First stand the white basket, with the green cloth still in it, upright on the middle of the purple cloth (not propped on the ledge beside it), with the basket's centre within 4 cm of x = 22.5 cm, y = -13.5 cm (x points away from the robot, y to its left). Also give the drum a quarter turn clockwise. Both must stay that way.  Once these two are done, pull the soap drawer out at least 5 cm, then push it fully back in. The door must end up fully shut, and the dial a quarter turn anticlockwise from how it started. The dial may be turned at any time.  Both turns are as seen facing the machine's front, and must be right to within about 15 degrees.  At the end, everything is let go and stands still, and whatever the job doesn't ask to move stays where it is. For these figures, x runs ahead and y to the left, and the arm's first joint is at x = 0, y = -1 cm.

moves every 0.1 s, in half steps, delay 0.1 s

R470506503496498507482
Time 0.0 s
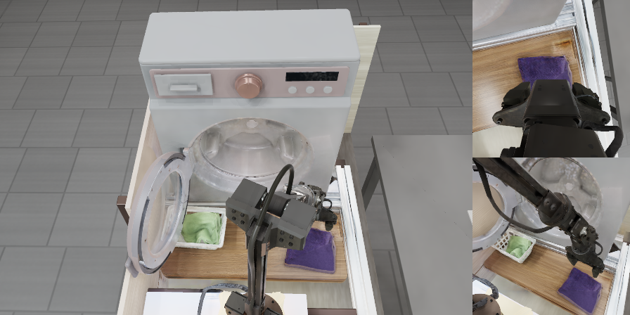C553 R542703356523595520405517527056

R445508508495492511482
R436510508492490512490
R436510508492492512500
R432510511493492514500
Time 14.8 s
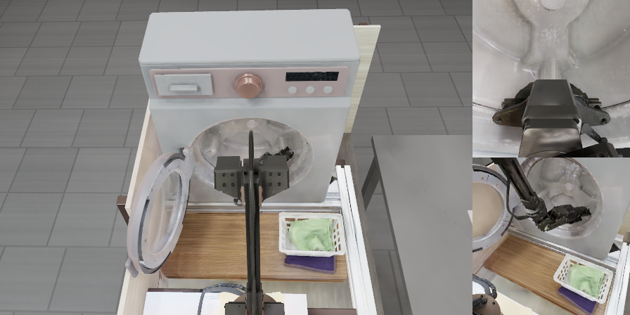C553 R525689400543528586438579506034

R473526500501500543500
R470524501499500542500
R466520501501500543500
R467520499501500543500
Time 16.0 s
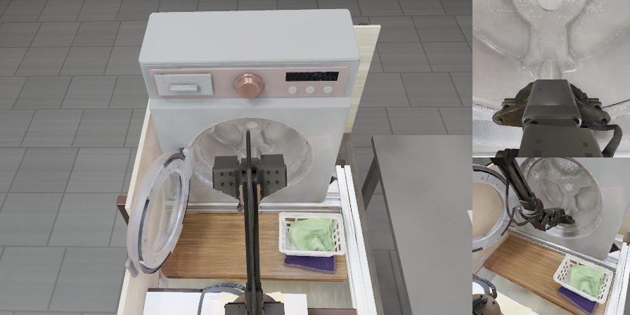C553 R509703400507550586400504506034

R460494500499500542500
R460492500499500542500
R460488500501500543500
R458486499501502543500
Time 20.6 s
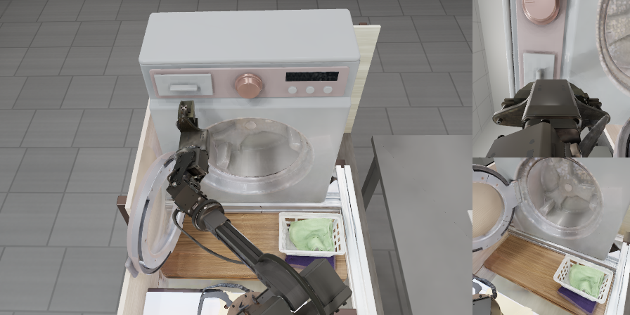C553 R476633378500503600499400503037

R496492530
R506504523
R509502522
R509500522
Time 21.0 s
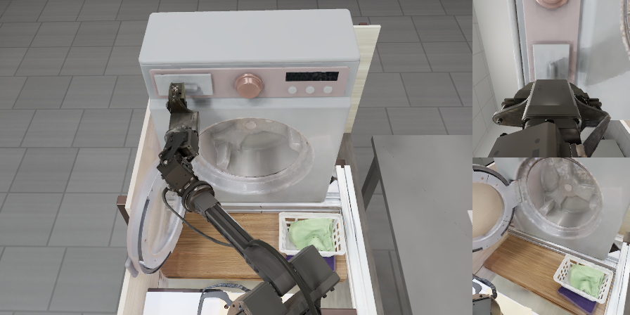C553 R472629382498505600503400505037

R507502521
R509502518
R510504512498504499464
R509502509500504500464
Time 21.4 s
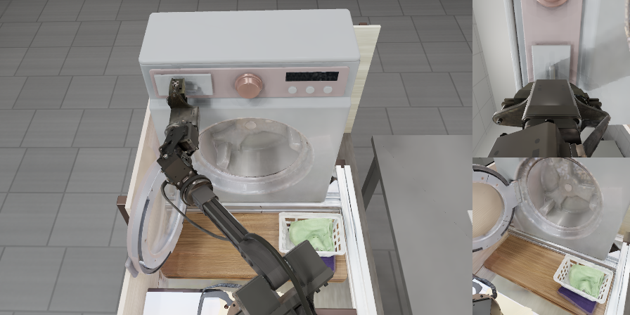C553 R472630384498506600503400506029

R507502508500502500479
R510502507500504500495
R510502507500504500495
R508500506500502500495
R506500505
R506500505
R506500505
R507502504
R506500505
R506500505
R507502504
R506502505
R506500505
R506500505
R506500505
R506500505
R506500505
R506500479
R505502458
R502500452
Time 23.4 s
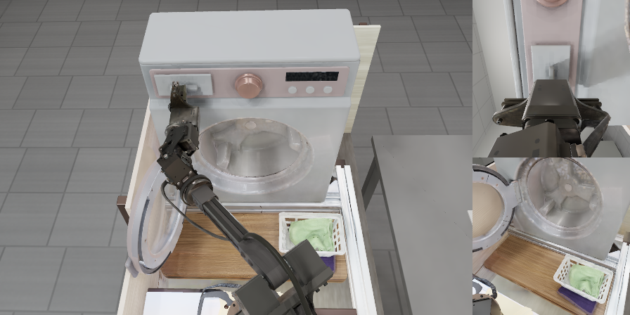C553 R472630383498505600502400506007

R502500465
R501498471
R502498470
R503498468
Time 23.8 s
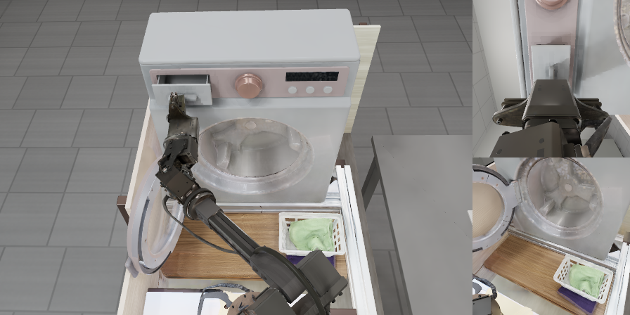C553 R472630378498505600502400505007

R503498472
R503500477
R502500479
R504498479
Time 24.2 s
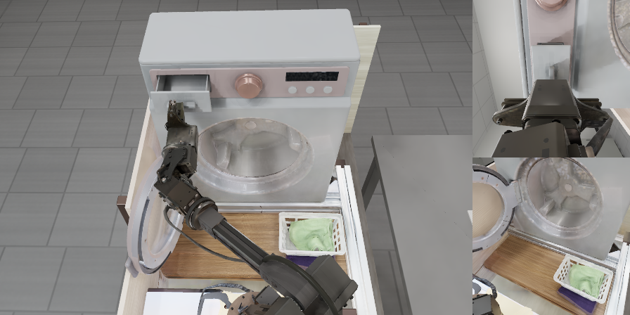C553 R472630373498505600502400505007

R504498479
R504498482
R504498488
R504498493
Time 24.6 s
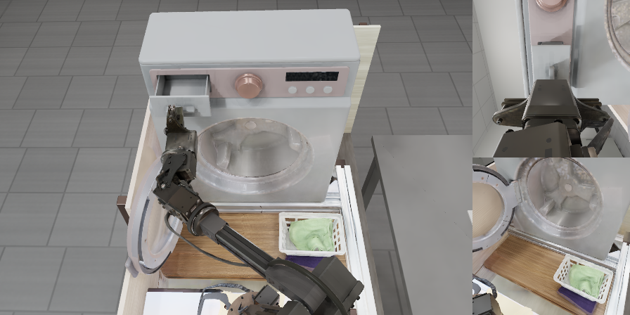C553 R472630371498505600502400505007

R504498493
R504498493
R504498493
R503500495
hold
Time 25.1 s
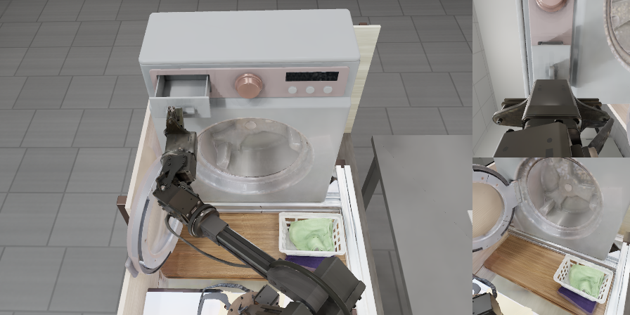C553 R472630370497505600502400505007

hold
hold
hold
R500500527
R502500550
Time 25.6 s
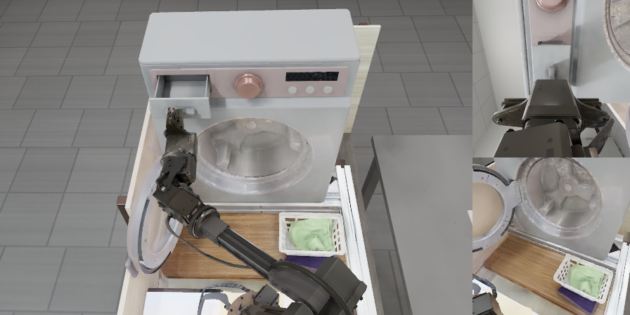C553 R472630370497505600502400505007

R506504559
R507504553
R505504543
R505504531
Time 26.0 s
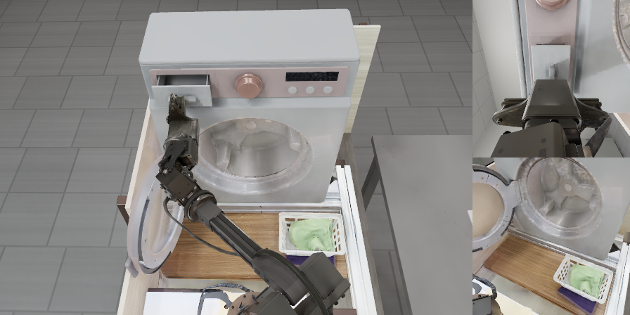C553 R472630378497506600502400506007

R505504527
R503504526
R503504526
R503504526
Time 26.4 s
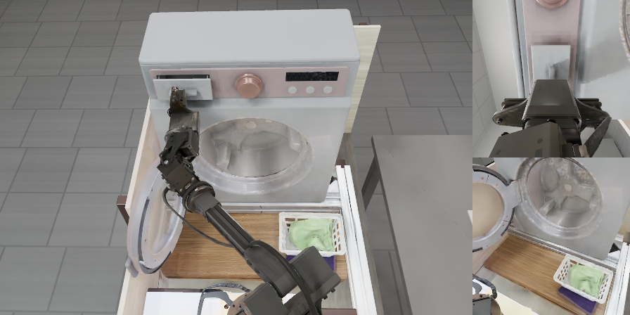C553 R472630382497506600502400506007

R503504526
R504504524
R504506520
R502504514497502501522
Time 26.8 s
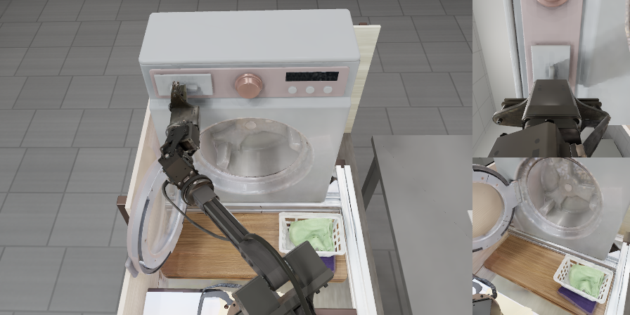C553 R472630384497506600502400506007

R503504513497502501523
R503506513500502500516
R500506509
R498508508
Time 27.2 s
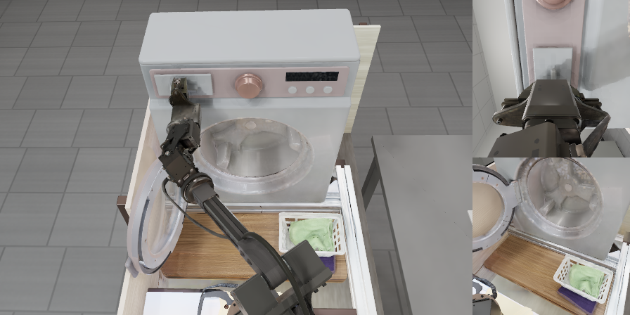C553 R473629385498505600503400505027

R498508508
R501506507
R500506504
R500504504
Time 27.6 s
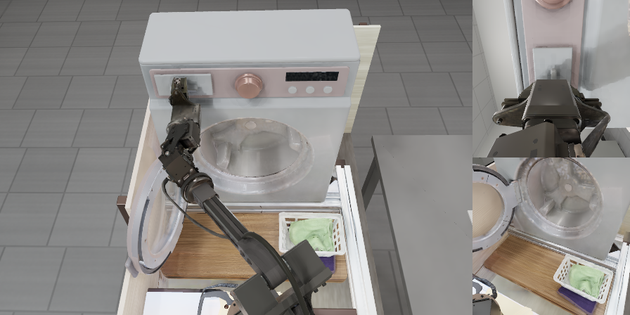C553 R473629385498505600504400505027

R502504505
R502504505
R499504506
R500506504
R502506505
R499504506
R502504505
R502504505
R502506505
R500506504
R500506504
R516504481504498500529
R531504455511494501529
R536502451510496503517
R546498467509494504500
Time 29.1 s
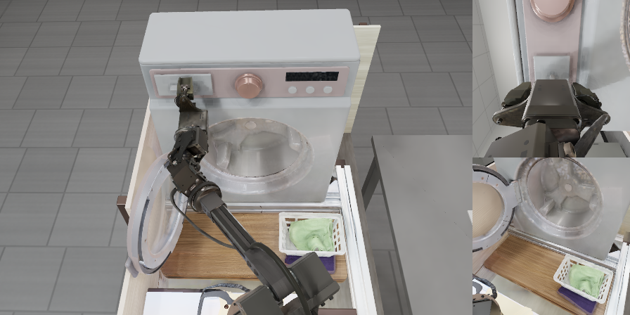C553 R477629382498500600503400500054

R562500484508492502500
R581502489506498501500
R555502492
R555506494496508500500
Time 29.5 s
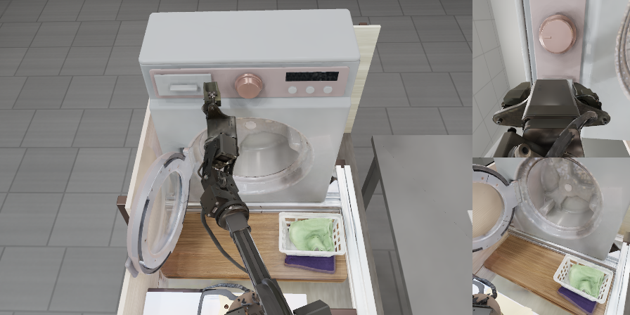C553 R488628379493494600505400494055

R555504492489506499500
R562500493490510497500
R550500494494508499500
R530500495
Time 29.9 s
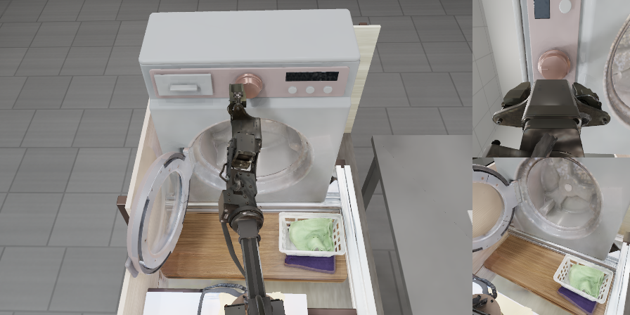C553 R498629378496500600503400500055

R515498505497504501500
R505498516496502500500
R502496519
R503504517495500502500
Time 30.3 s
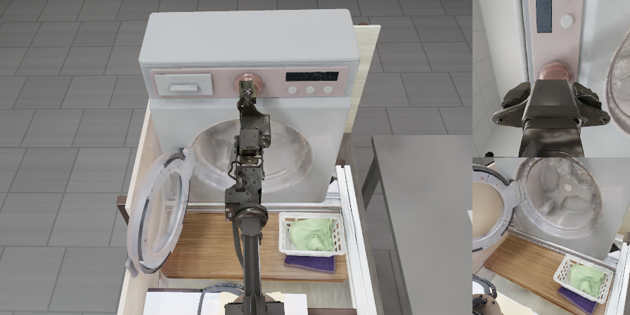C553 R501628380499502600503400502055

R501504512
R499500511
R498500513
R497500514497500501500
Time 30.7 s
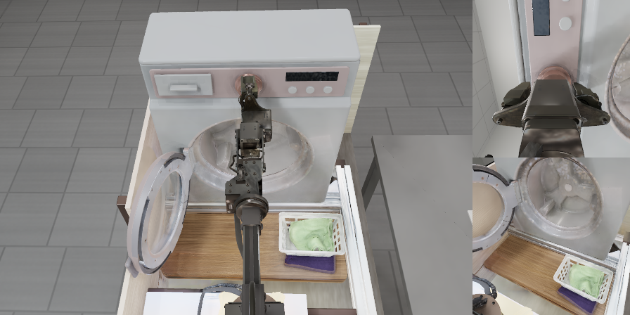C553 R502629382499504600503400504055

R497500510
R497500505498498499460
R497502501500498500460
R498500499502500501460
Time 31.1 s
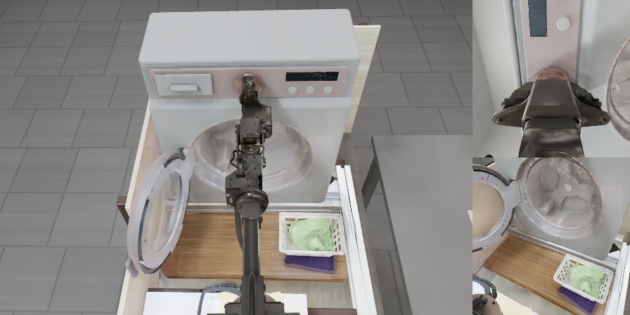C553 R502630384499507600503400507045

R496500500500500500460
R496500500500498500460
hold
hold
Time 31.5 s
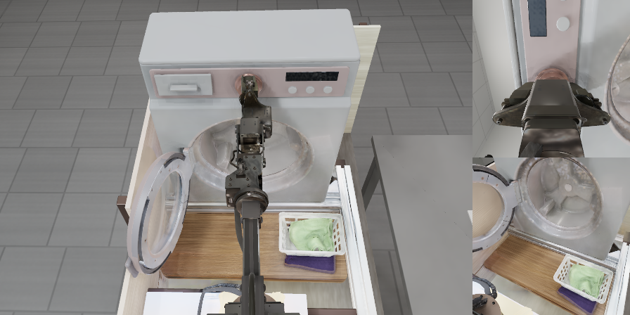C553 R502630384499507600504400507045

hold
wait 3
R500500500500500455490
R500500500501500409490
R500500500499500394490
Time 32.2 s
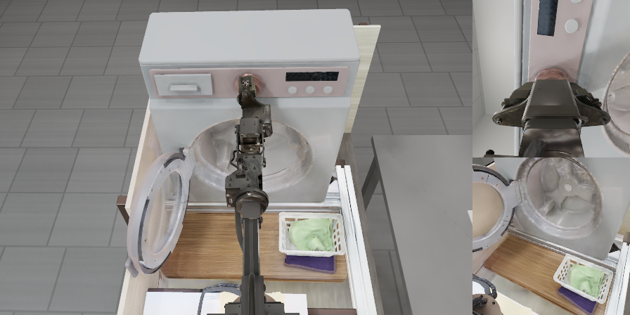C553 R503630384500507600480402506045

R500500500500500397490
R500500500499500399490
R499500502500500397490
R499502502499500399490
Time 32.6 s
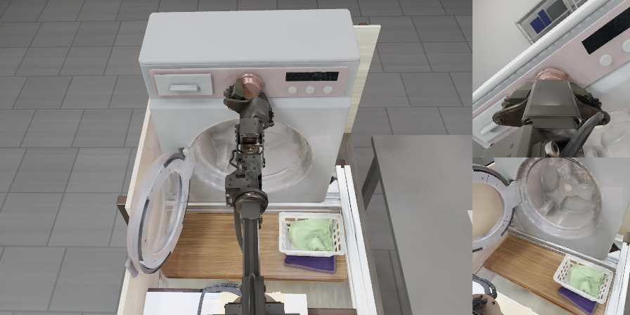C553 R506627384503505600415447505045

R500502500500502397490
R499502502499500444514
R499502502498500490513
R502502501499500502511
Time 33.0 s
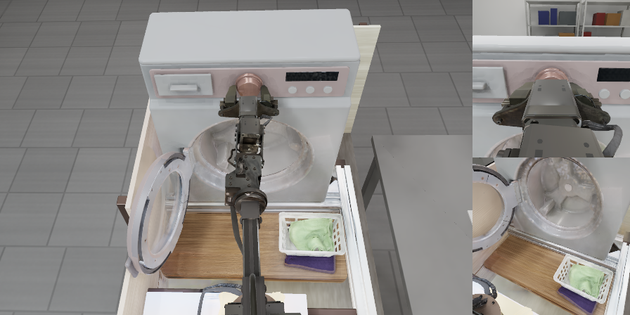C553 R507625384504503600400499504050

hold
hold
hold
hold
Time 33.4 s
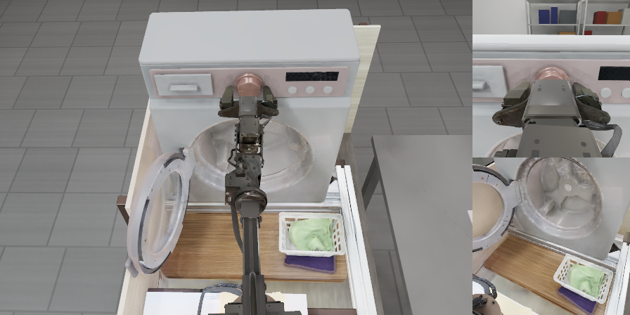C553 R506625384503503600400498503055

hold
hold
hold
hold
R495502470490498502500
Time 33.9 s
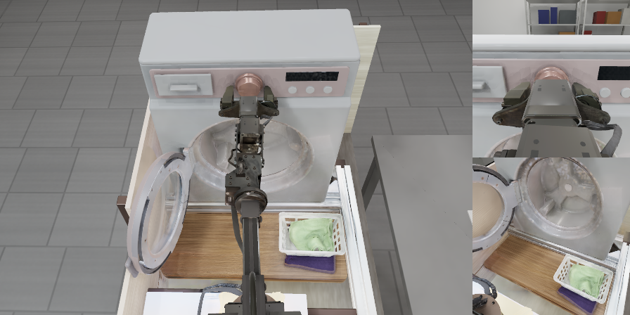C553 R507625384503503600400498504055

R490504439480496504500
R490500435480496504500
R469506455479488503460
R448514470474480503460
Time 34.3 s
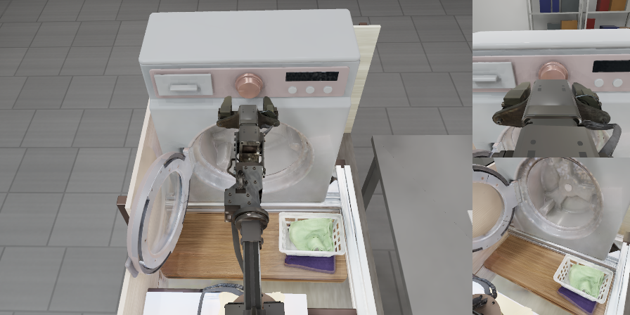C553 R506625375501514599400496502049

R436516477472474502460
R433510478472474502478
R434510480471474499494
R434512480470474498500
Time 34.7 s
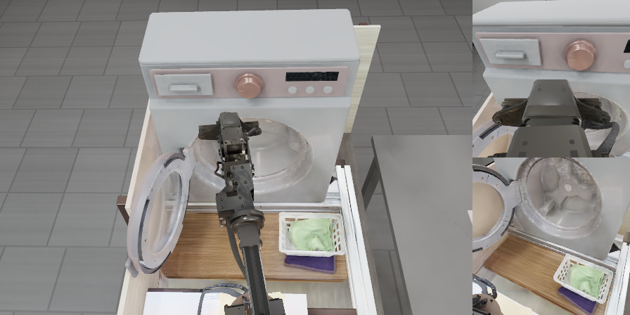C553 R495629371487535593401494489000

R437514482469476496500
R437514482470476494500
R437514482470476492500
R440514481469476491500
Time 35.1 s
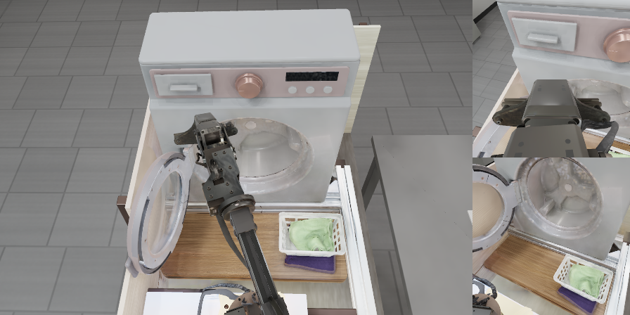C553 R484632368476555580403493475000

R438516480468478488500
R440516481470478489500
R441516480469478487500
R443514480470480485500
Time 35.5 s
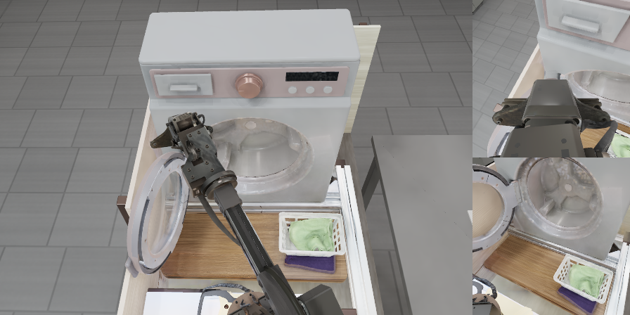C553 R474635364472573562407495464000

R438516480470480483500
R439516479471480481500
R442516478470482479500
R441516480470482479500
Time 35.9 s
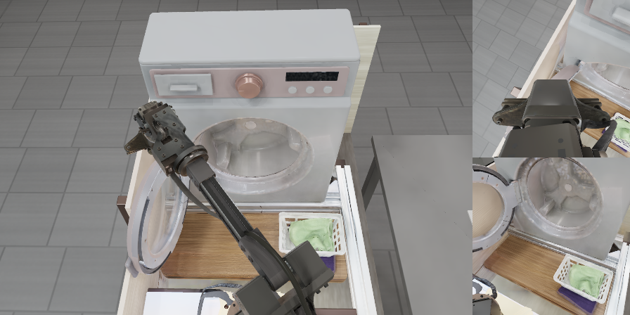C553 R463638361476588542411497455000

R439526479473484478500
R442536478474486476500
R460556482484488483500
R480572490493492492500
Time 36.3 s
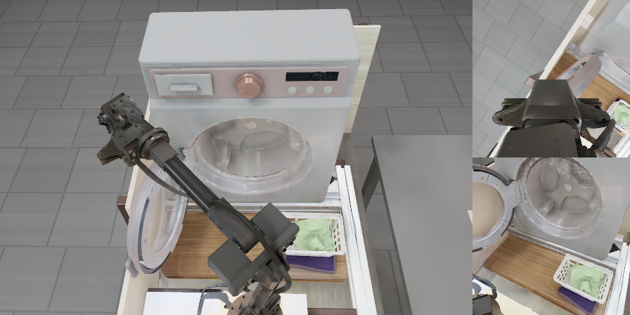C553 R454643357487597523415501448000

R494562490496496496500
R514534485
R532514480
R552506477500506500500
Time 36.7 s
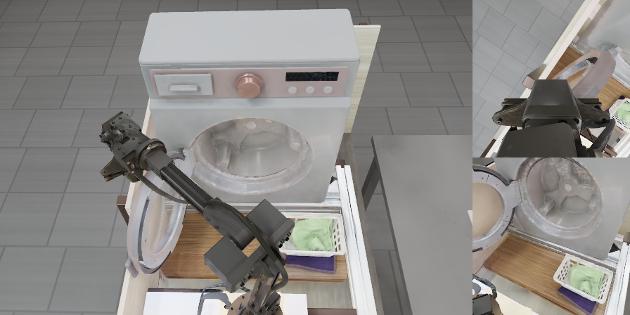C553 R454653356491598520415503447000

R565502472498516499500
R562502479498518499500
R563502486500518500500
R572502491500520500500
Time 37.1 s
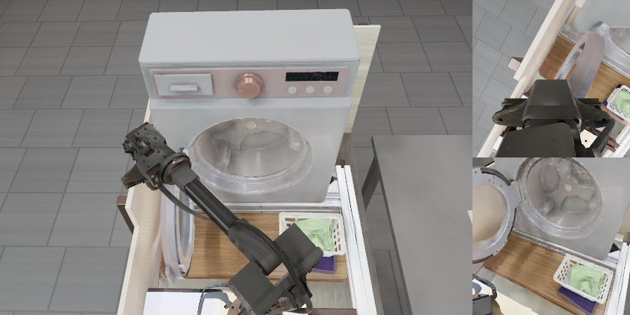C553 R465653352491597522411502454000

R565504494500518500500
R565504503500518500500
R569504510500518500500
R562504511500516500500
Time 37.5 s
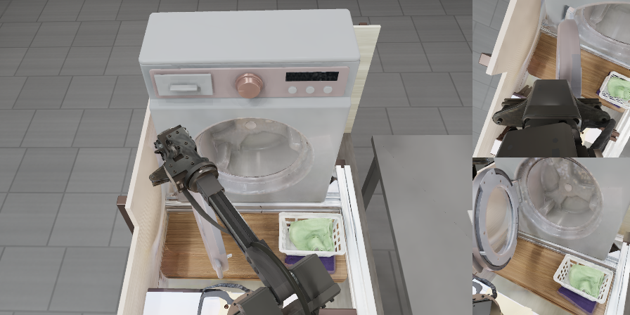C553 R476652351493597524406502465000

R562506520510518503500
R562506528520518505500
R549506522516514504500
R544506529518514504500
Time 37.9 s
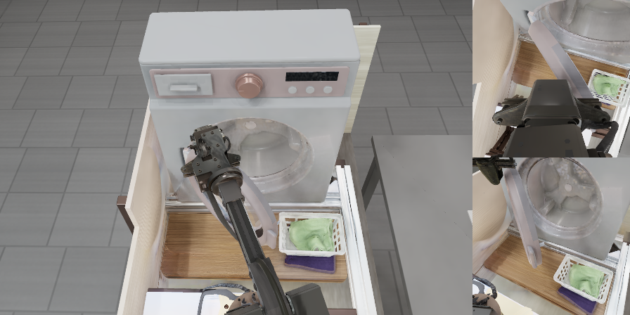C553 R491653356497595532402504480000

R547506541524516505500
R551506550528520503500
R544506546525516504500
R527506531517510502500
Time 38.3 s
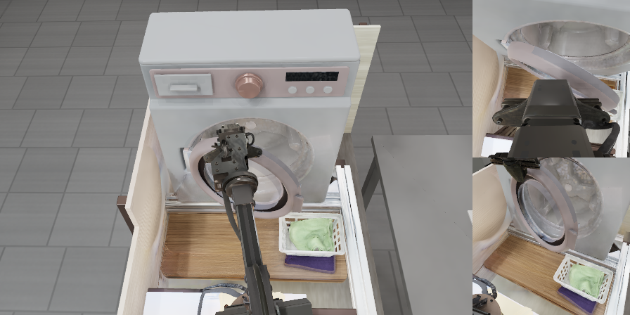C553 R500653365499587550400503492000

R520508528513510502500
R513510527513508502500
R514510525511506501500
R511508519506506501500
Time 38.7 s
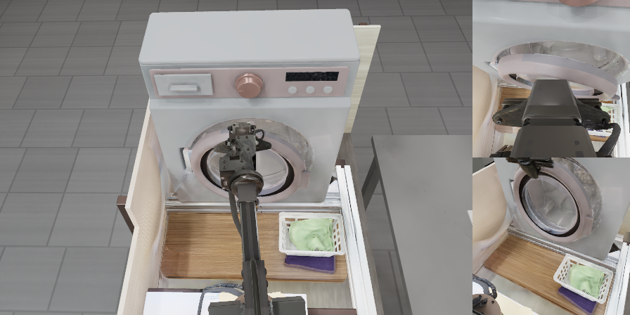C553 R504653371501580560400502498000

R510508516506506501500
R506508514504504502500
R505506513
R504508515
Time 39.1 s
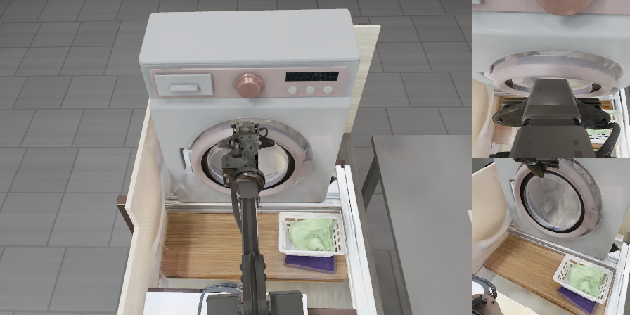C553 R505654374502578563400502501000

R502506514
R501502512
R501498507
R502498505
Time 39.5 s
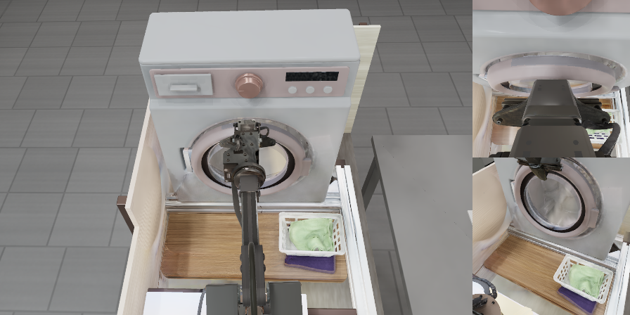C553 R506655375503579561400502502000

R500498504
R500496504
R500496504
R500498504
R500496504
R501496503
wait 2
R500480473503500499540
R500464446503500499540
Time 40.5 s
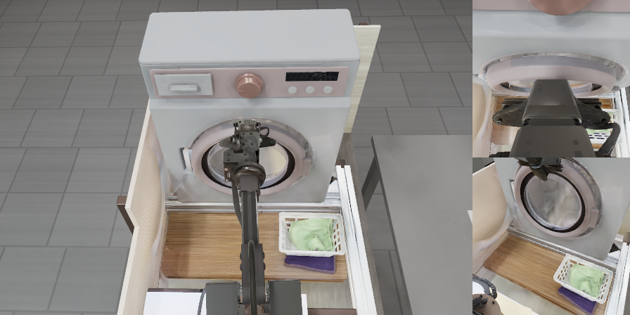C553 R506655375503579561400502502005

R499454430502500501540
R499460426497500501526
R499484453496500500512
R499500479
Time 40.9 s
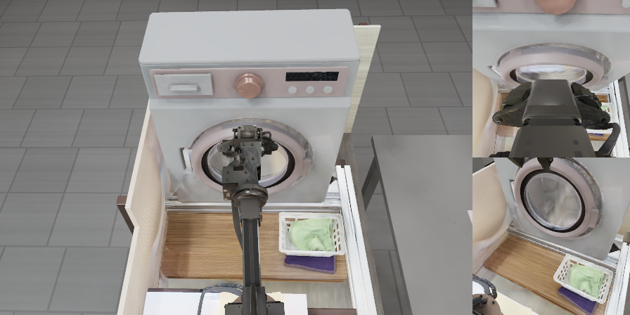C553 R506646366502576565400501502052

R498510490494500499500
R497512492494500499500
R497512492493500501500
R498512490493500501500
R496508494
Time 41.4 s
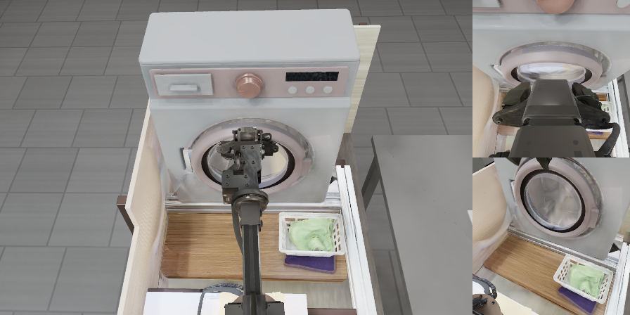C553 R506644364502576565400501502055

R497506496
R499506497
R499504497
hold
hold
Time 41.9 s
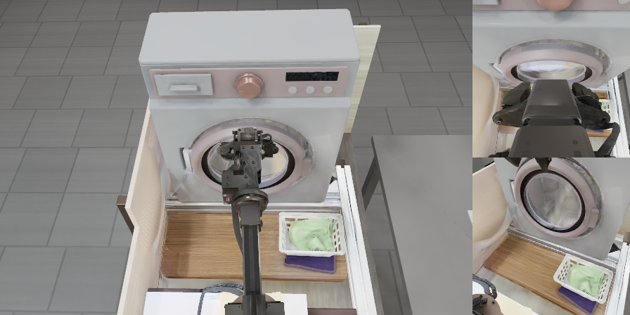C553 R506645364502576565400501503055

hold
hold
hold
hold
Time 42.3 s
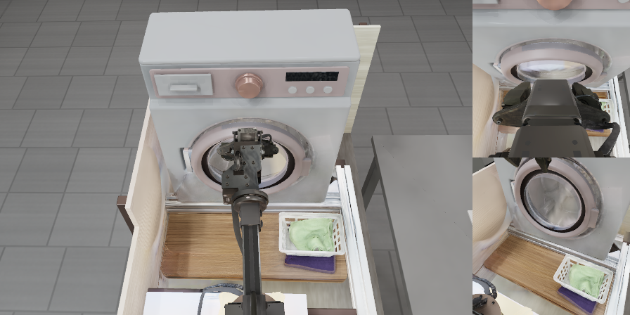C553 R506645364502577564400501503055

hold
hold
hold
hold
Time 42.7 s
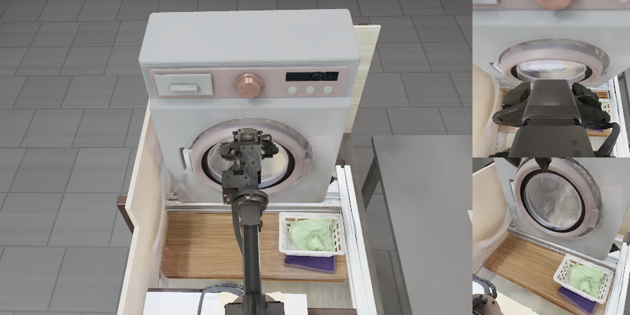C553 R506645364502577564400500503055

hold
hold
hold
hold
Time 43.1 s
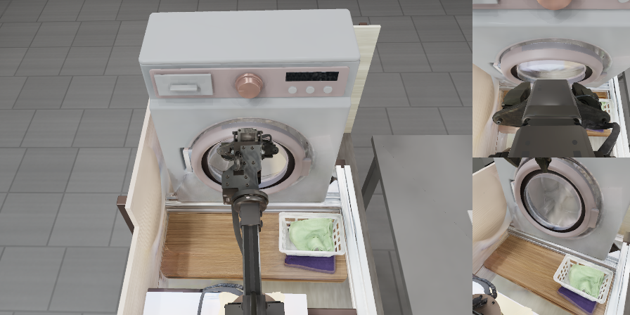C553 R506645364502577564400500503055

done
